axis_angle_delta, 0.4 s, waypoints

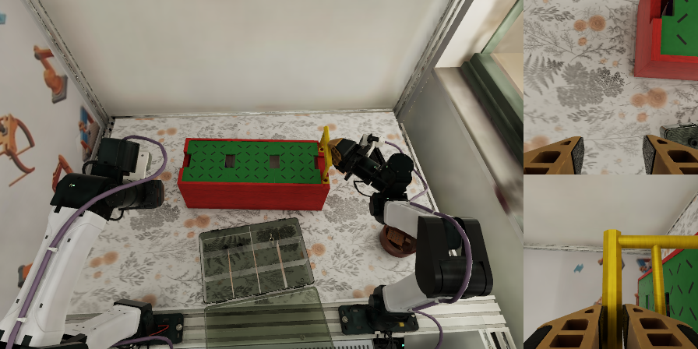R 399 -203 236, 69 72 6, 6 2 -100, 13. L 268 269 238, 48 0 -87, 0 -100 0, 40. Camera -102 16 879, 54 -3 -84, -5 -100 1

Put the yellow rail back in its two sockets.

right position: -0.2 -0.1 0.0; rotation: -0.77 0.64 0.00 0.6; gripper: 0.0
left position: 0.0 0.0 0.0; rotation: 0.11 0.00 -0.99 0.1
